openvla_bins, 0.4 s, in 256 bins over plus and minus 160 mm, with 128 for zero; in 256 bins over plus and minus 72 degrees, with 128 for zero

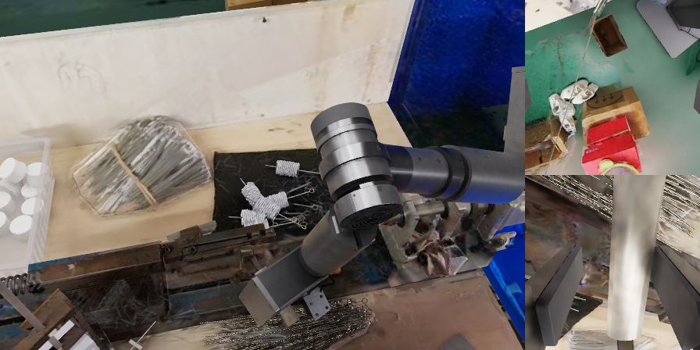R 27 162 690, -21 45 87, -79 45 -43, 33. L -304 150 292, 9 66 74, 99 4 -15, 80. Camera 767, 0 -64 -77

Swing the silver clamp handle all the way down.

136 121 114 128 128 128 198 128 128 128 128 128 128 255
